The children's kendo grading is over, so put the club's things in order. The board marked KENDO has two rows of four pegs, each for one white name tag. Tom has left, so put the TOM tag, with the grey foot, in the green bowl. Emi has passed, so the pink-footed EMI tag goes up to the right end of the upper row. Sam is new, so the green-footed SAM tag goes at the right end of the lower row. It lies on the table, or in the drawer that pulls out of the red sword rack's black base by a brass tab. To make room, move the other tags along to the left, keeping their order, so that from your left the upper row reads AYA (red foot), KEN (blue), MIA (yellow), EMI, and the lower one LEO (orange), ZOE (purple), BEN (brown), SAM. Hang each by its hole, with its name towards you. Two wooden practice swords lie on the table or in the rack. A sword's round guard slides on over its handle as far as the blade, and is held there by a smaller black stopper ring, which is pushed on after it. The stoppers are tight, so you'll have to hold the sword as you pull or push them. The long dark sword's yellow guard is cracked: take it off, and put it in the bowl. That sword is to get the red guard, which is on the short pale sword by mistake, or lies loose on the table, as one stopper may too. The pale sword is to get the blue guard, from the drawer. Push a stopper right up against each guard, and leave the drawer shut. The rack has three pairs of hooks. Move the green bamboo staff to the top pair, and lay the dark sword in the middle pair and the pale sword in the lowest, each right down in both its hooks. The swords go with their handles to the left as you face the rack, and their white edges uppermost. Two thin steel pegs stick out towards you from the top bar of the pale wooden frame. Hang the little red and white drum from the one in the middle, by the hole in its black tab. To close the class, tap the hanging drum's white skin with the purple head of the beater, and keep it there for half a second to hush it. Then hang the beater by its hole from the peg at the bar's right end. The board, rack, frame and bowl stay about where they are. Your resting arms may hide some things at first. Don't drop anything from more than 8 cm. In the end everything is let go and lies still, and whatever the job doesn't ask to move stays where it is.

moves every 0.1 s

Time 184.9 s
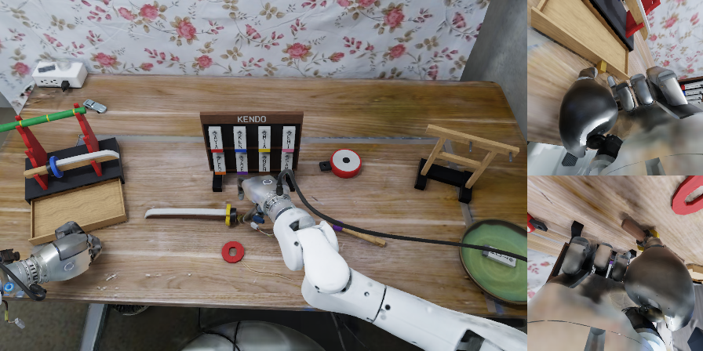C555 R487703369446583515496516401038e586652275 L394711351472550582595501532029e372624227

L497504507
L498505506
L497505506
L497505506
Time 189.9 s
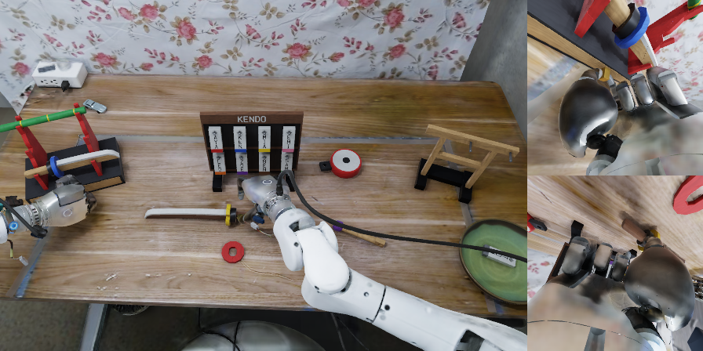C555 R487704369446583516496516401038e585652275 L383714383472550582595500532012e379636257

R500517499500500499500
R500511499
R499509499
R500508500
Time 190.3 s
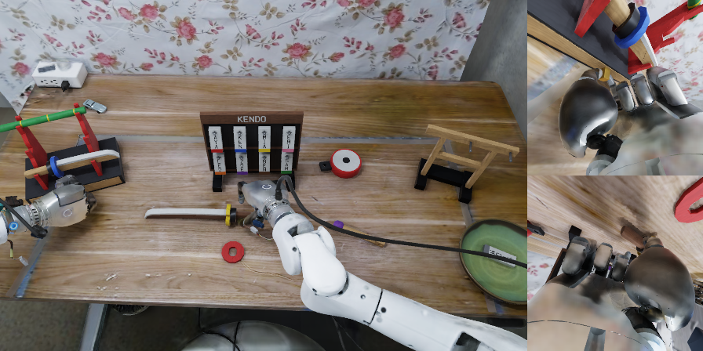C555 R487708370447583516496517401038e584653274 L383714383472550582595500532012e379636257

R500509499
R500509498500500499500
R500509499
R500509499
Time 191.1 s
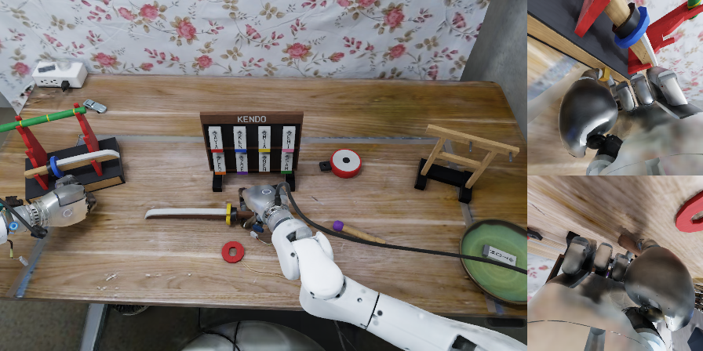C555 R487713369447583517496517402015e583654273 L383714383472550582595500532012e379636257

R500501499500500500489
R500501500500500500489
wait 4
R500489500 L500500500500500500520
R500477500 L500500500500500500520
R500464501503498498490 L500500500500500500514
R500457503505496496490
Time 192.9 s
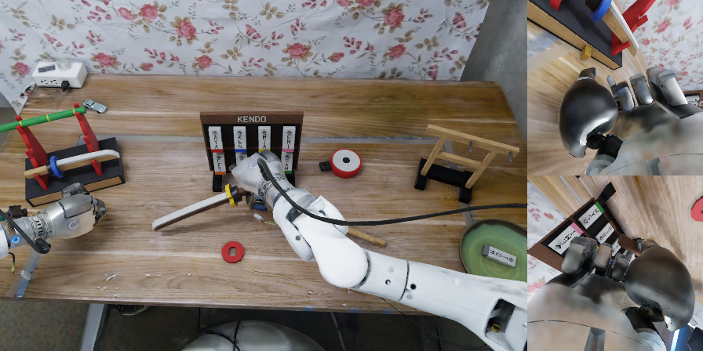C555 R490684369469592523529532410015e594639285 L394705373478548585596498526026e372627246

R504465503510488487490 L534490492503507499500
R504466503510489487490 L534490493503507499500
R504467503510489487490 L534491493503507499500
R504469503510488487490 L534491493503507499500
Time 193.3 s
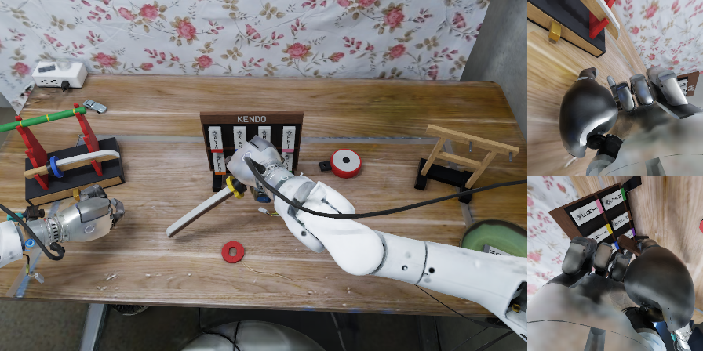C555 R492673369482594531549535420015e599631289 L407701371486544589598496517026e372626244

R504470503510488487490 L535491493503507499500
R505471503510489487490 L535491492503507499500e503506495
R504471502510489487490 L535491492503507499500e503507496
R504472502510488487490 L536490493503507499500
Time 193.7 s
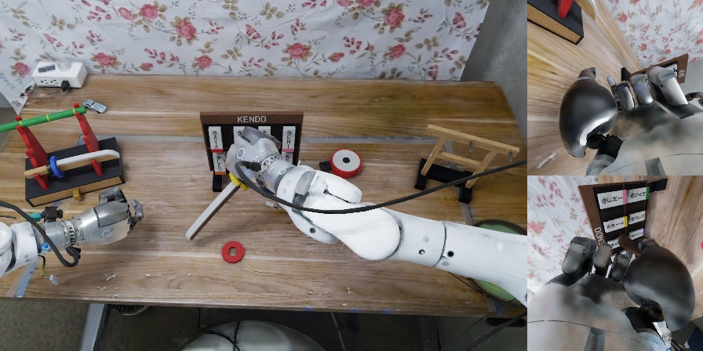C555 R494664369494591540568533434015e602623291 L420698368495541591600495508026e373628243

R504473503510488487490 L536489493503507499500
R505474503510488487490 L536490493503507498500
R504475503510488488490 L535490494503507498500
R504476503510489488490 L536490494503507499500
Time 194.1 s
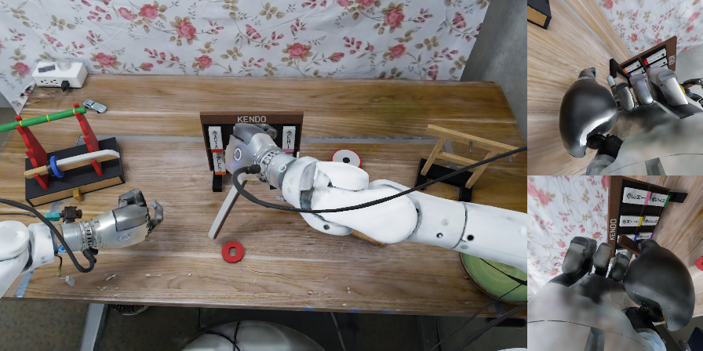C555 R496656369503585552585526453015e606614293 L435694366505536593600494497026e373629243

R505477503510489487490 L537489494503507499500
R504477502511488487490 L537488494503507499500
R504477503511488487490 L536488494504507498500
R504477502510489487490 L536488494504507498500
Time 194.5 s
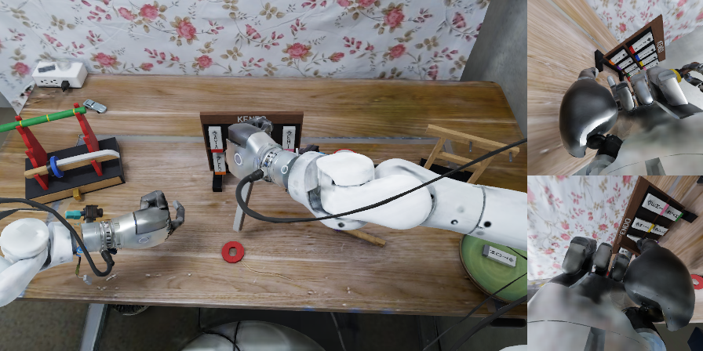C555 R497650369508577564595514471015e607608294 L448689364514532594599493488026e374631245

R504477502510489487490 L536490494503507499500
R504476503510489488490 L537489494503507499500
R505477503510489488490 L537487494503507498500
R503483503507493492490 L537488493503508498505
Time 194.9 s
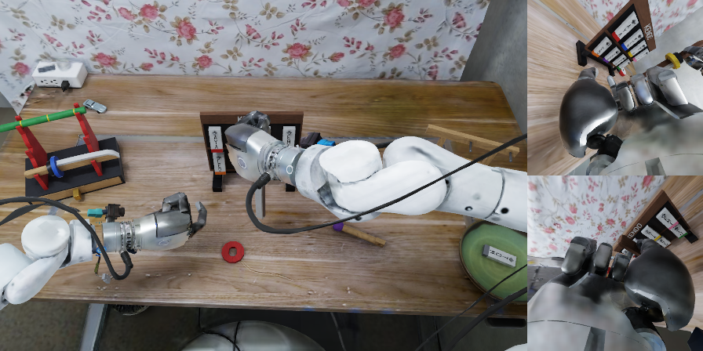C555 R499643370510567574599500486015e609602294 L462686361523528593597493478027e376634247

R501490502503498497490 L536488493504508498505
R499495501 L536488494504507498500
R499496500 L537488494503507499500
R499497500 L538487494503507499500
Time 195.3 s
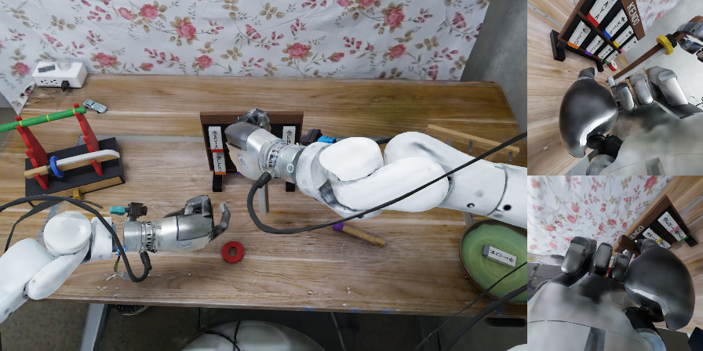C555 R499642370511566575599499487015e609601294 L473683359531525592595493470030e379638250

R499497500 L537486494504507498500
R499497500 L534488494503507498500
R499498500 L530490495502506499500e507505513
L525491496502505499500
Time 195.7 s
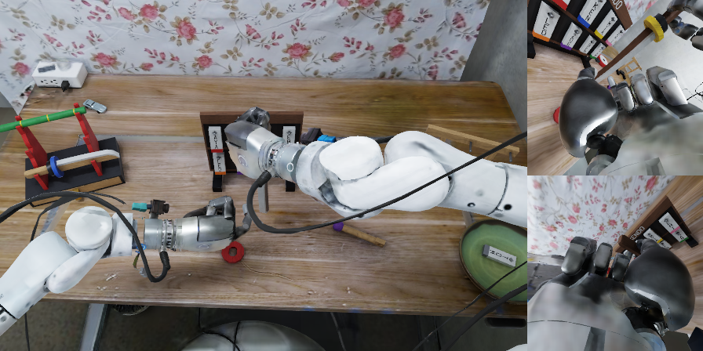C555 R499641370511565575599499487015e609601294 L487679357540521590592493461030e382641255

L515494498502503499500
L512495498501502499500
L512496498501503500500
L512495498501503500500
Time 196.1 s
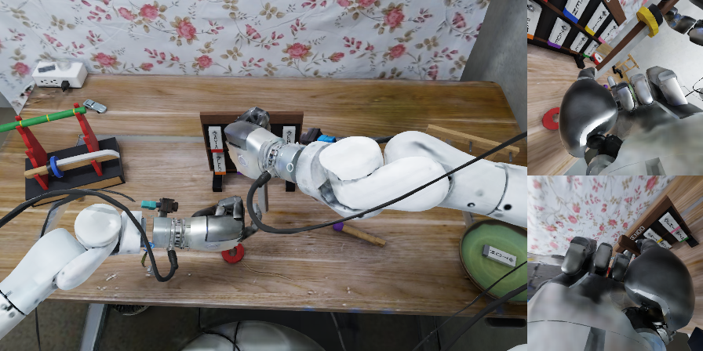C555 R499641370510565575599499487015e609601295 L491677357542519589591493458030e384642257

L511496498501502499500
L510496498501502499500
L510497498
L509497499501502500500
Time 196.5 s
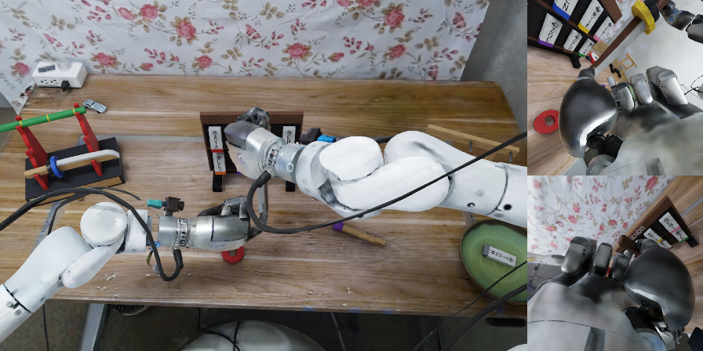C555 R499641370510565575599499487015e609601295 L494676356544518588590493456030e385643258

L509497498
L506497498
L503498499e498497503
Le498497503
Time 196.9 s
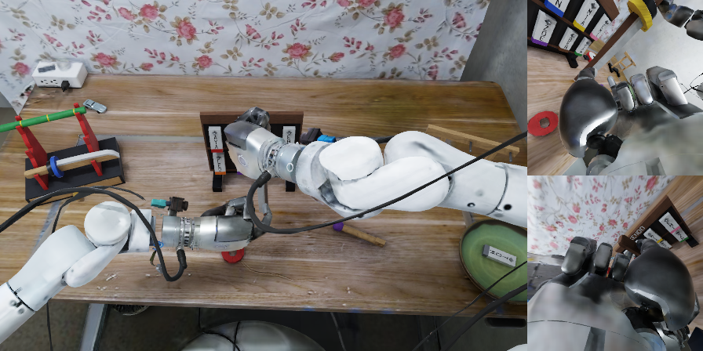C555 R499641370510565575599499487015e609601295 L496675356545518587589493455030e385643259

hold
hold
hold
L504501508501499500500
L507501514502498500500
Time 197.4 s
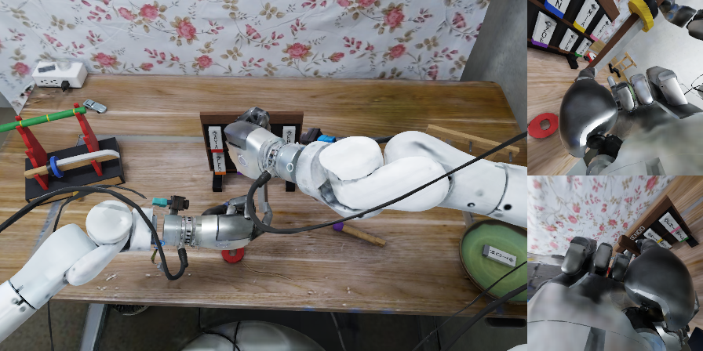C555 R499641370510565575599499487015e609601295 L496676357545517588589494456030e385643260

L508501516502497499500
L507500512
L505501509
L504501508
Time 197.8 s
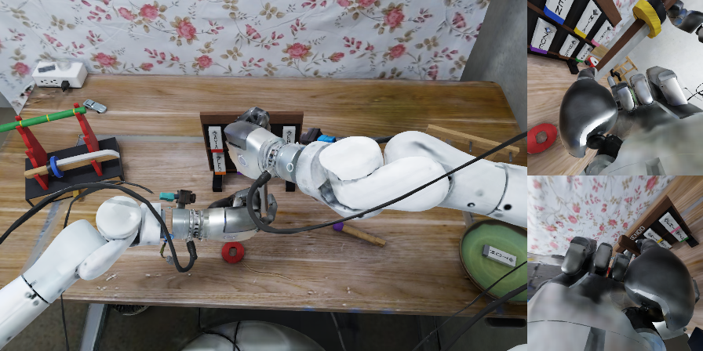C555 R499641370510565575599499487015e609601295 L499676362542515589591494458030e389646263

L503501508
L503501507
L503501508
L503502507
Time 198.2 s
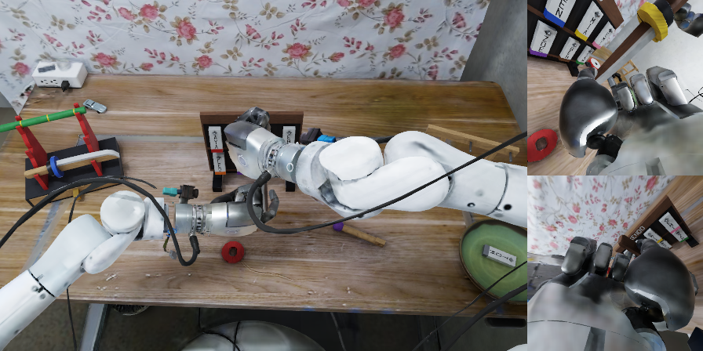C555 R499641370510565575599499487015e609601295 L500676365542515589591494458030e390646265

L502501505
L502501502500500500469
L501500500500500500469
L501500500500500500493
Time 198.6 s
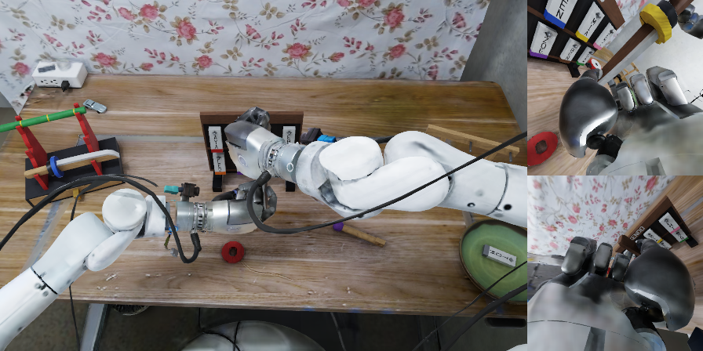C555 R499641370511565575599499487015e609601294 L500677366542515589591494458011e391647265

L501500499500500500492
L501500499500500500492
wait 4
R500500500500500501521
R500500500500500501521
R500500499500500500515
hold
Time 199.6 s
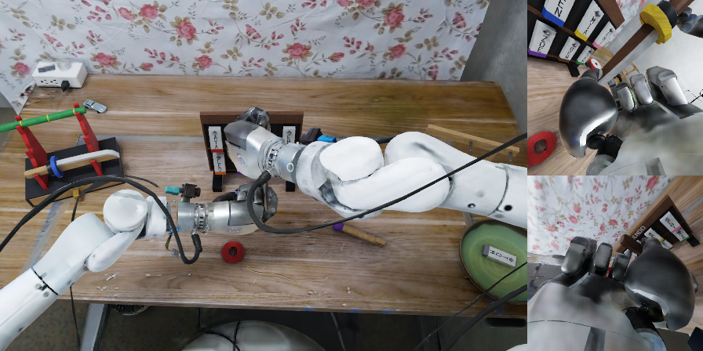C555 R499641370510565575599499487029e609601294 L500677366542515589591494458011e391647265

hold
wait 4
R496497487
R491495474
R489491470500499500505
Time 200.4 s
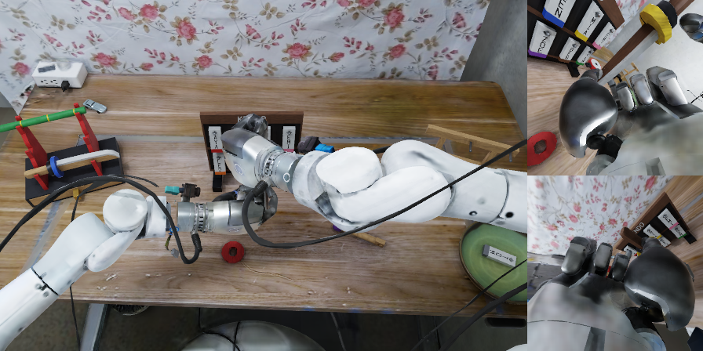C555 R498640364511566575599499487030e609601294 L500677366542515589591494458011e391646265

R491489474500499500505
R495482483501499501519 L486505498504503506492
R497478488501499501517 L473510495507506511492
R502475492501500500526 L465513495509508513492
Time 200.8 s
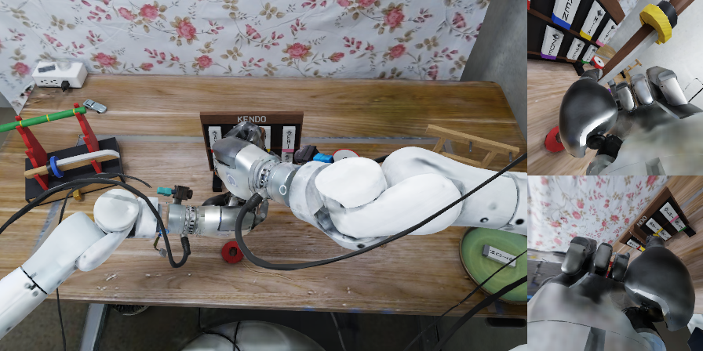C555 R496635356510567574599499488053e609598295 L494679364547514587588505452011e387643265

R503474493502500500519 L464512495509508513492
R502481498502500500509 L463514495509507514492e476469503
R501491501 L463514495509507514492e476466503
R501498502 L475510497506504509492
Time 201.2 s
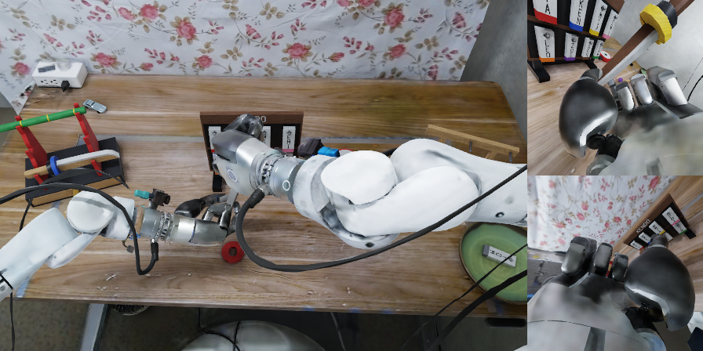C555 R496629355510566575599499488066e609595295 L483683361553512584581524446011e380634265

L479509498504504508492
L480508496505505508492
L477509497505504508492e489479502
L485506498503502505492e491482504
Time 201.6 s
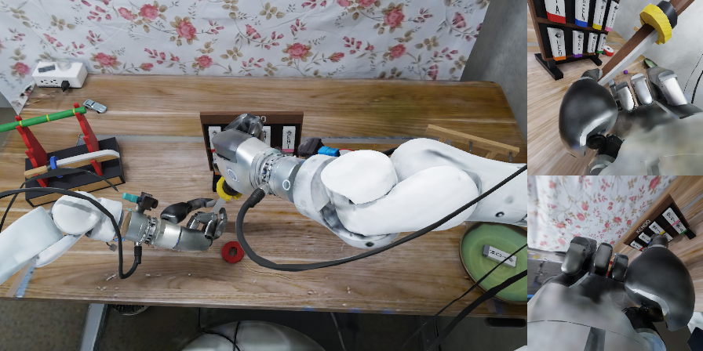C555 R496629355510565575599499488066e609595295 L475686359557512581574536443011e376628265

L487505499503502505492
L489503499503503505492
L489504499503502504492
L491503499502501503492
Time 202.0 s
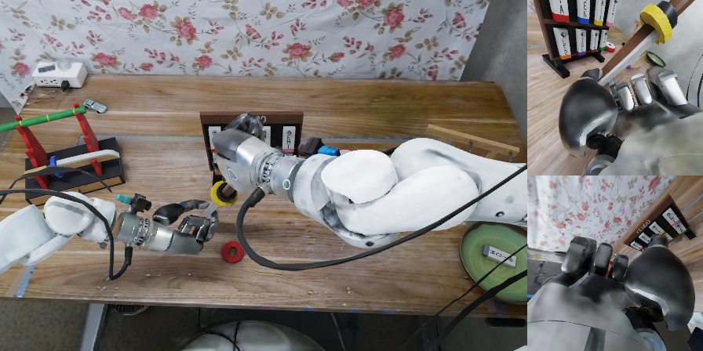C555 R497629355510565575599499488066e609595295 L471687359559512580570542442011e374625265

L491504499502501503492e496490502
L492504498502502503492e496490503
L492503499502502503492
L492502500502501503492
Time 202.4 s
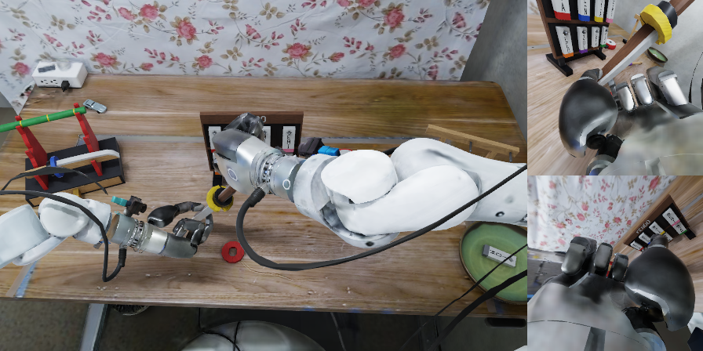C555 R497629355510565575599499488066e609595295 L468689358560512579567546442011e373622265

L495502500
L498501500
hold
hold
R498501499499500501500e499502501
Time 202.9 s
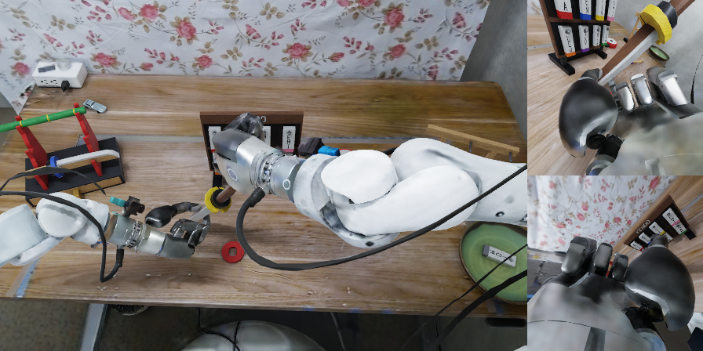C555 R497629355510565575599499488066e609595295 L467689358560513579566548442011e373621265

R494505496497500503500e498506501
R489509491493500506500e497513501
R483514486488499509500e496520501
R479516484485499512500e495526500
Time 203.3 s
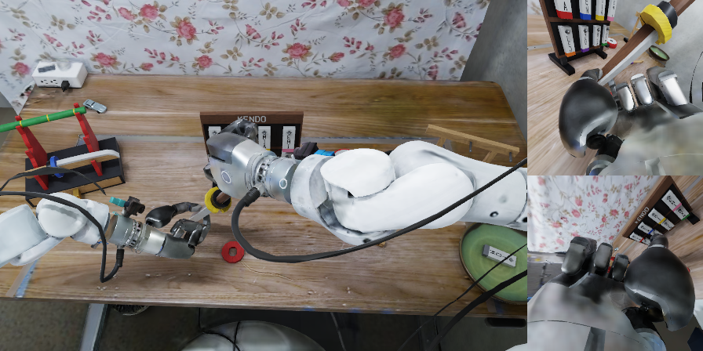C555 R493632352505572569599505488066e609599295 L467689358560513579566548442011e373621265

R476517483483500515500e494532498
R475516481480502517500e493537495
R475515480477503519500e492541491
R477511481476504522500e492544485
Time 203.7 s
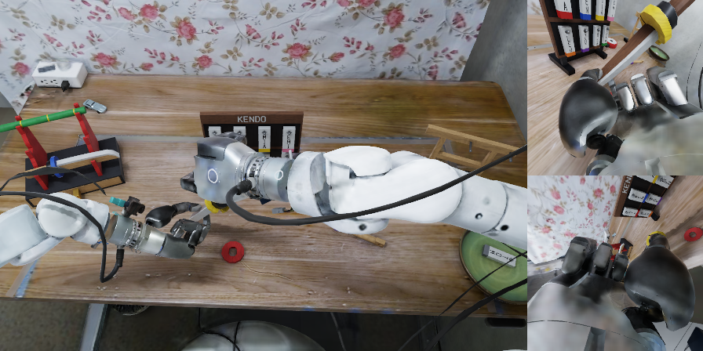C555 R482637344484589544595526481066e606614292 L467689358560513579566548442011e373621265

R481509484475505523500e493545479
R487507488474507523500e493545474
R492505494474509524500e492544470
R499505499474511524500e493542465
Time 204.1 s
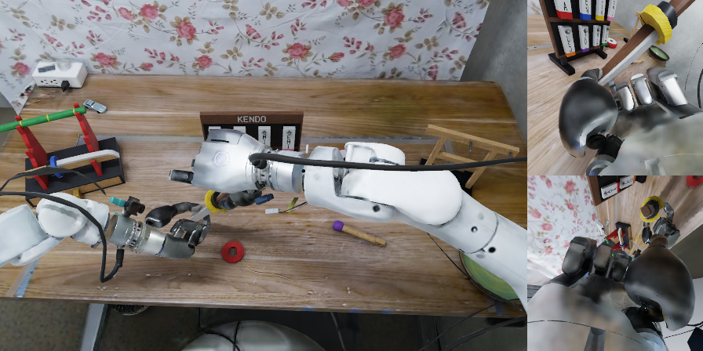C555 R477638340461590518583543464066e603629285 L467689358560513579566548442011e373621265

R507507503474512523500e493538461
R513508507476513521500e494533459
R519510509478513519500e495528459
R522512510480513517500e495523461
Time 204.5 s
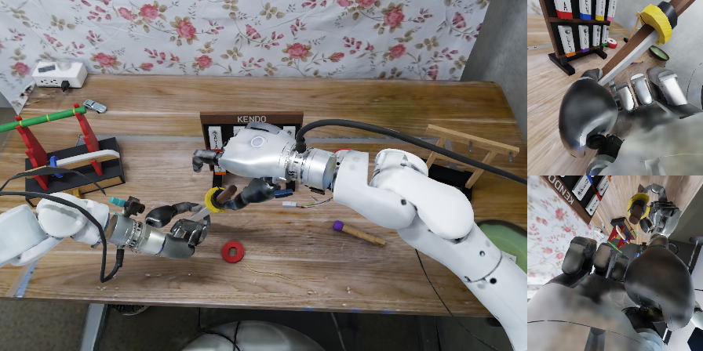C555 R482640343435576497558547434066e601642268 L467689358560513579566548442011e373621265

R523514510482512514500e496518464
R521513508486510511500e497513470
R518511506490508508500e498509476
R511507503493505505500e498505485
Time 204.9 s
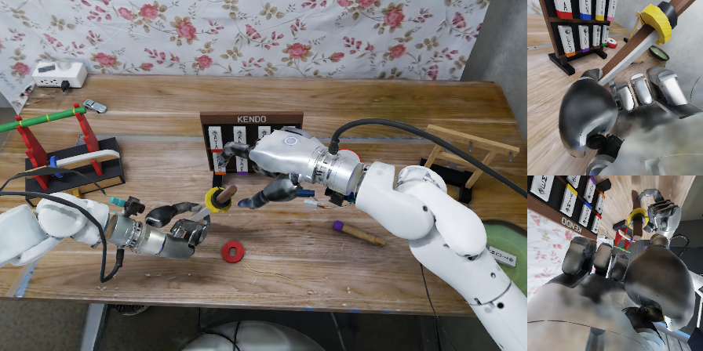C555 R490644346425566494543541420066e601647258 L467689358560513579566548442011e373621265

R505504501497502503500e499503493
hold
hold
hold
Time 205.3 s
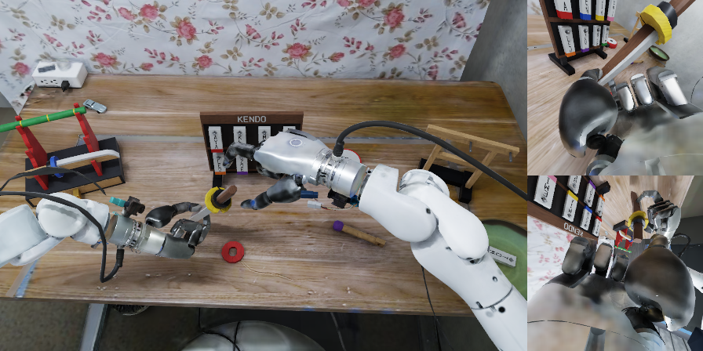C555 R491644346424565493542541419066e601647257 L467689358560513579566548442011e373621265

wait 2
R495508502
R491515503
R490518502
R493511501
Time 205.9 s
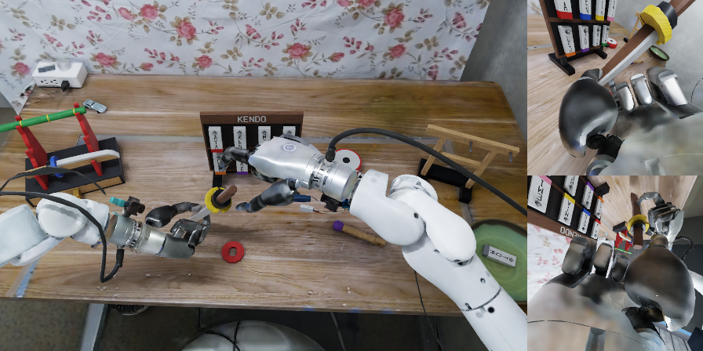C555 R488649347424564494541541419066e599649257 L467689358560513579566548442011e373621265

R495508501
R495508502
R495509501
R495508501
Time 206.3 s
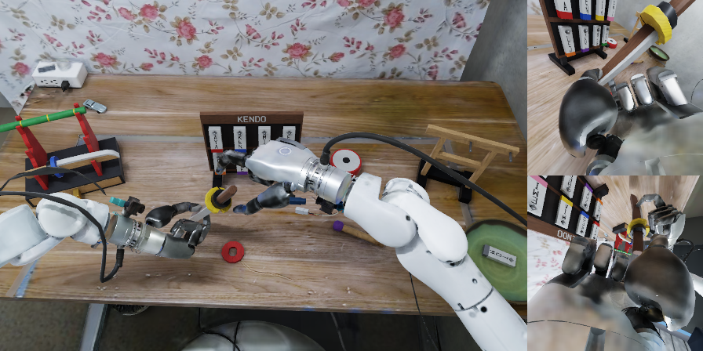C555 R487652348424564494541541419066e598650257 L467689358560513579566548442011e373621265

R495507501
R495507501
R496507501
R497505501
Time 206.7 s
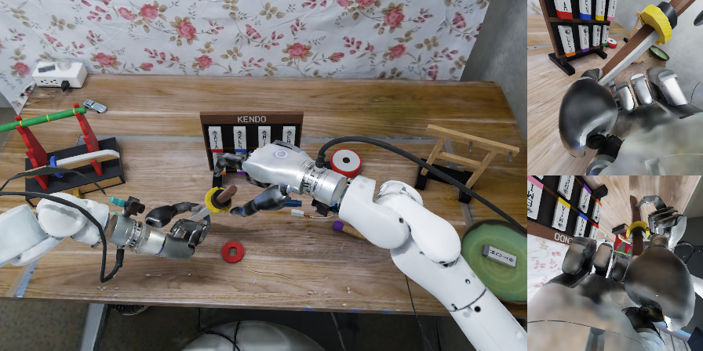C555 R485655349424564493541541419066e597651257 L467689358560513579566548442011e373621265

R498502500
hold
hold
hold
R496505501501499500485
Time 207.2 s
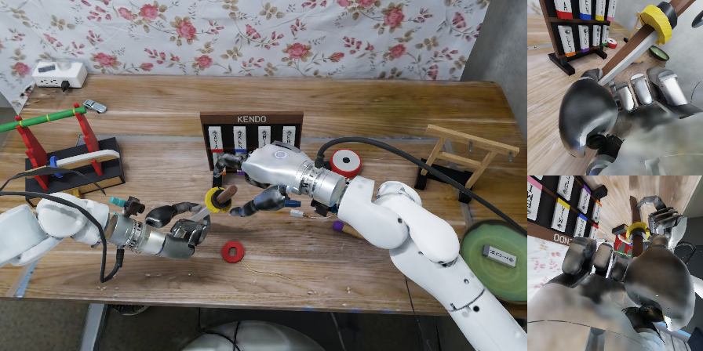C555 R485655349424564493541541419066e597651257 L467689358560513579566548442011e373621265

R494510502502499501485
R494512501501499501494
R495510501
R496508501
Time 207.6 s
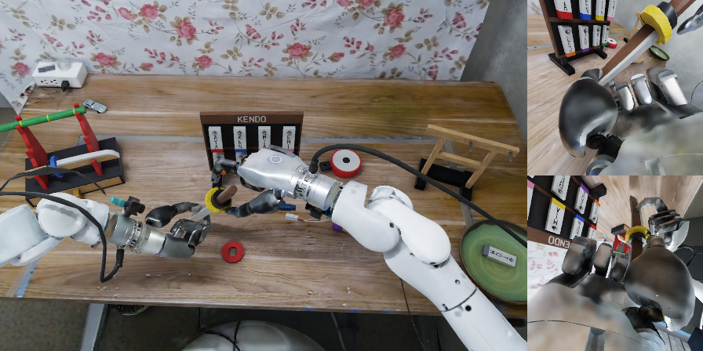C555 R483659350423564494542543420052e595652258 L467689358560513579566548442011e373621265

R496507502
R496507501
R496507501501499501500
R497505501
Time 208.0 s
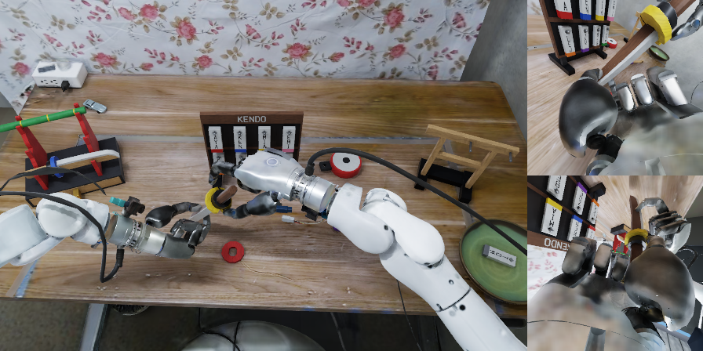C555 R481661350423563494542544420052e594652258 L467689358560513579566548442011e373621265

R499504501500500500464
R500501500500500500464
R500500500500500500487
R500500500500500500487
R500500500500500500487
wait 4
R505491498
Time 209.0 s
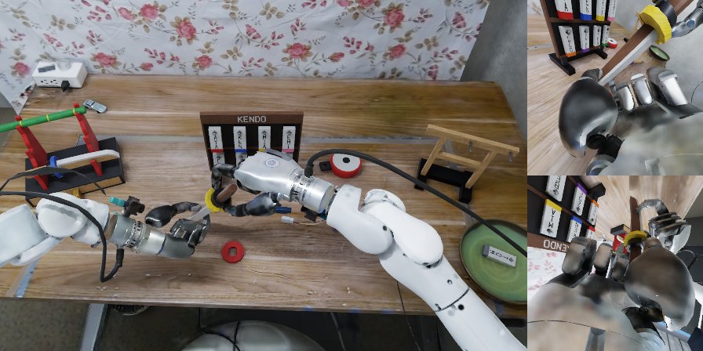C555 R481662350423563493542543420033e594652258 L467689358560513579566548442011e373621265

R510482495
R513476495
R513475495 L498502501
R513476495
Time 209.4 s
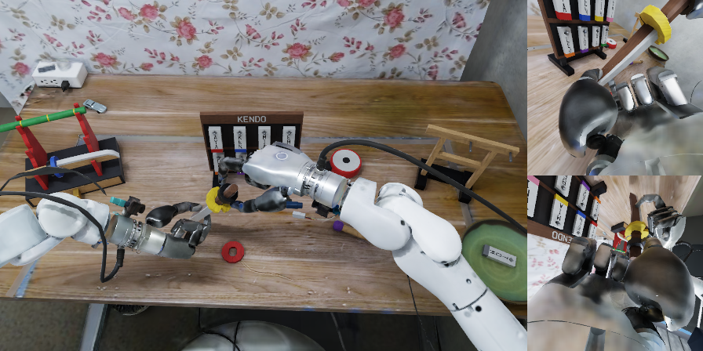C555 R486654348423563493542543420033e598650257 L467689358561512579566548442011e373621265

R513476495
R513476495
R513477495
R519487495499501497490
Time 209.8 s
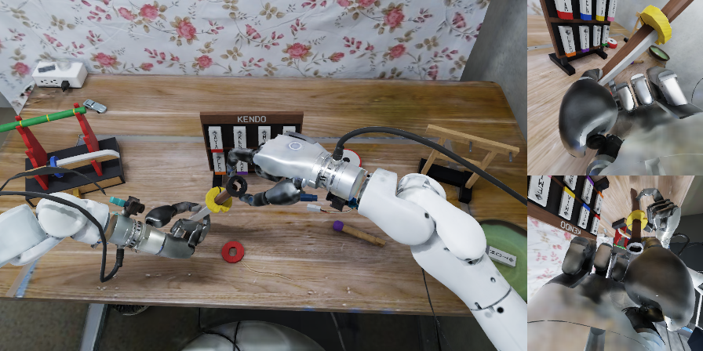C555 R491645346423563493542543420033e601647256 L467689358560513579566548442011e373621265

R524498496498501494490
R525514498497501492490
R524525500496501492490
R523531500495501492490
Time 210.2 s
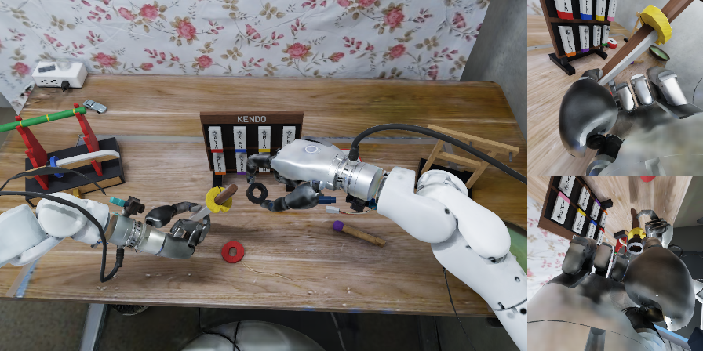C555 R500650345429570491545535418033e605643254 L467689358560513579566548442011e373621265

R523531501495501491490
R522531501496501491490
R522532501496501492490
R521533500496501493490
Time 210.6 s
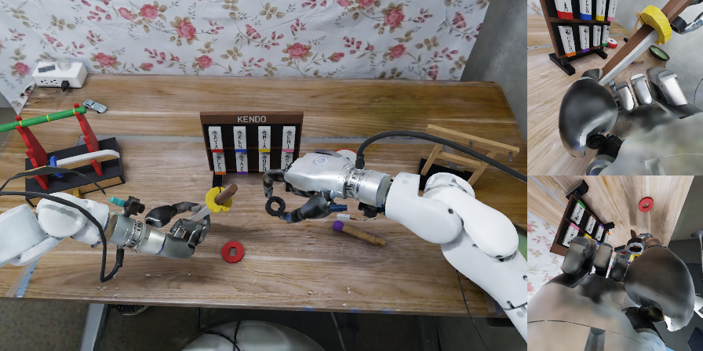C555 R507661346437576488548527416033e608640253 L467689358560513579566548442011e373621265

R520534501496501492490
R518535500496501493490
R517535499496500493490
R516535499496500494490
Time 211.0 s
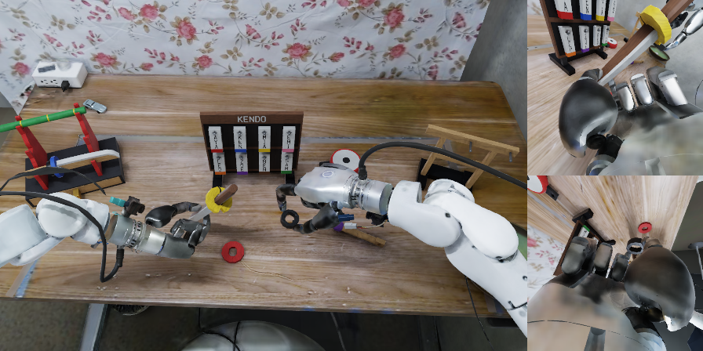C555 R514674346444582485549518415033e609639252 L467689358560513579566548442011e373621265

R516535500496501494490
R515535500497501494490
R515535500497500494490
R515535499496500495490
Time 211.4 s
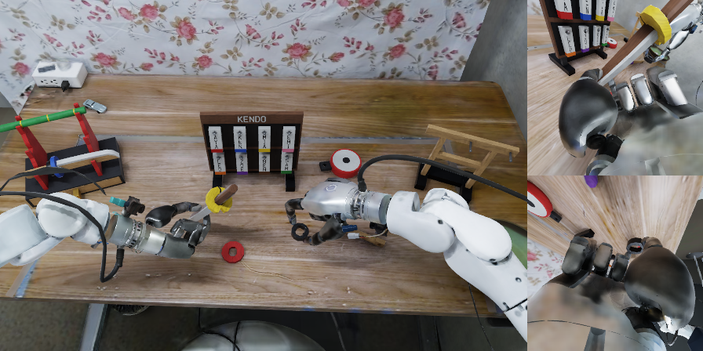C555 R521689346452586482550509414033e609639253 L467689358560513579566548442011e373621265

R515535500497501495490
R515534500497501494490
R513533499497500495490
R508520500498500497490
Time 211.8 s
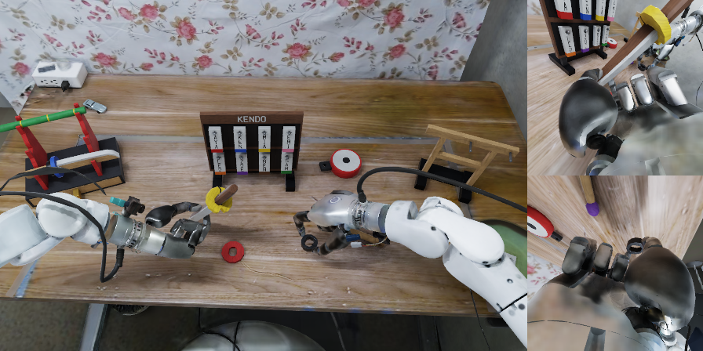C555 R526702346458588479550503413033e608640254 L467689358560513579566548442011e373621265

R505518500498501498490
R504518501
R504520500499500498490
R503514500
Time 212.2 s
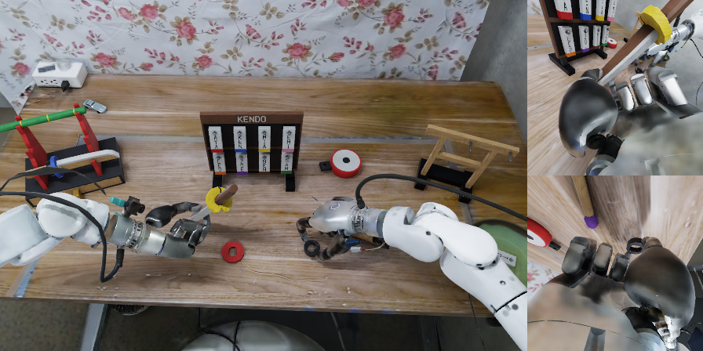C555 R528709347460589478549500413033e607641254 L467689358560513579566548442011e373621265

R500510500
R500510500
R500510499
R500509500
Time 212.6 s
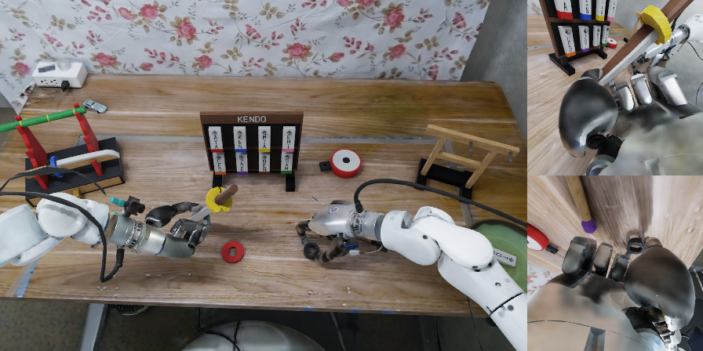C555 R528712347461589478549500413033e606642254 L467689358560513579566548442011e373621265

R500508500
R500507500
R500507500
R500504500
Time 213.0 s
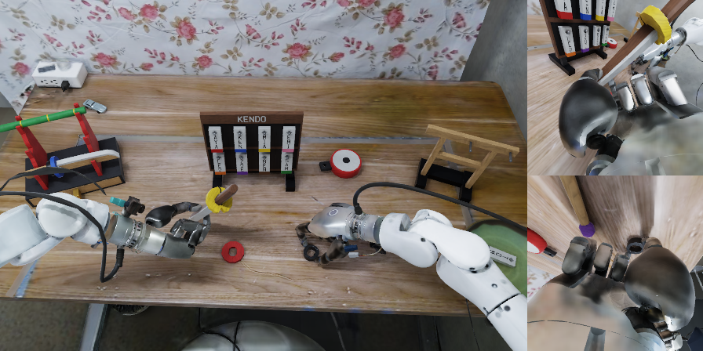C555 R528715347461589478549500413033e605643255 L467689358560513579566548442011e373621265

hold
hold
hold
R500501499499500500519
R500501499499500500519
